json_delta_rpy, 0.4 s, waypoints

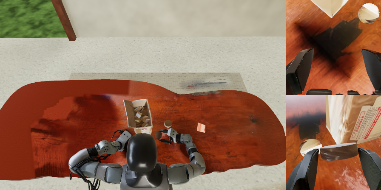R 275 -96 68, 25 93 -27, 97 -26 2, 50. L 213 111 95, 43 -38 -82, -66 -75 0, 66. Camera -127 -7 1117, 57 2 -82, 2 -100 -2

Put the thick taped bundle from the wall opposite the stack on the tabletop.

{"right": {"position": {"x": -9.9, "y": -0.4, "z": -16.5}, "rotation": {"roll": 0.9, "pitch": 1.1, "yaw": -0.1}, "grip": 0.47}, "left": {"position": {"x": 0.0, "y": 0.0, "z": 0.1}, "rotation": {"roll": 0.0, "pitch": -0.1, "yaw": 0.0}, "grip": 0.81}}
